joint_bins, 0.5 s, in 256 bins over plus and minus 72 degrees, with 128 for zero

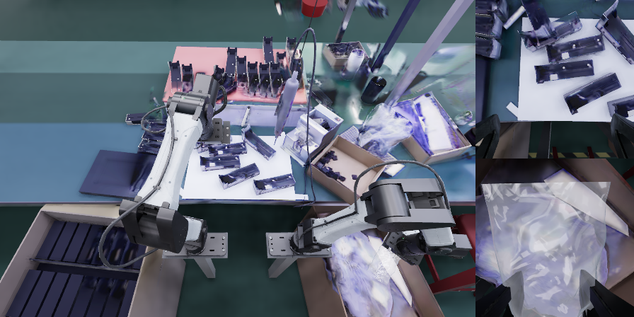R joints -96 109 58 -33 -9 -55, -7 -500 -16, 14 -11 -98, -64 -77 -1, 50. L joints -13 72 81 -77 -5 -12, 260 127 252, 39 0 -92, 1 -100 0, 98. Camera -197 44 843, 54 -2 -84, -1 -100 1

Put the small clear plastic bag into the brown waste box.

129 152 139 147 132 165 121 128 128 128 128 128 128 255
